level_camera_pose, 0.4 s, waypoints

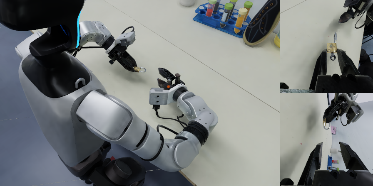R 66 571 514, -48 19 86, 2 -97 22, 38. L -24 597 576, 70 60 -40, -32 -24 -92, 23. Camera 669, 0 79 61, 100 0 0
R517643379452519586502403522038 L494649394570560460468476408023

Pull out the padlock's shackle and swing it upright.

R522642376452519586501403522047 L479653403576565505519486403000
